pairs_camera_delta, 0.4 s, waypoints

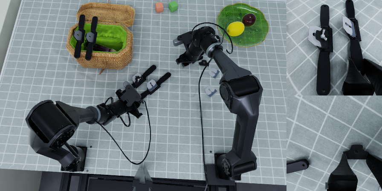R 206 -153 951, -3 27 96, 91 -39 13, 42. L -21 17 900, 53 -22 82, 66 72 -23, 24. Camera 878, 0 -30 -95

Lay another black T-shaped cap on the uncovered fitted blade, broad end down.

R: position x=-1 y=-9 z=-17 rotation rx=+1.2 ry=-0.2 rz=+0.1 grip=-4 | L: position x=+0 y=+0 z=+0 rotation rx=+0.1 ry=+0.0 rz=+0.1 grip=-23
